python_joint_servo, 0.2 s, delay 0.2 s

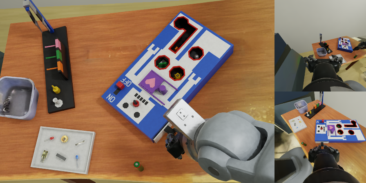R joints -5 35 -76 113 72 -32 16, 379 -96 25, 31 39 -87, 78 -62 0, 14. L joints 128 -71 -73 -136 -27 30 32, 306 332 190, 78 -24 -57, -30 -95 -1, 102. Camera 152 -199 850, 36 21 -91, 8 -98 -19
right.servo_j([-0.084, 0.608, -1.325, 1.972, 1.255, -0.550, 0.277])
right.gripper.move(0.014)
left.servo_j([2.232, -1.236, -1.280, -2.373, -0.468, 0.523, 0.553])
left.gripper.move(0.102)

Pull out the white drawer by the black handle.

right.servo_j([-0.046, 0.485, -1.420, 2.037, 1.193, -0.486, 0.236])
right.gripper.move(0.000)
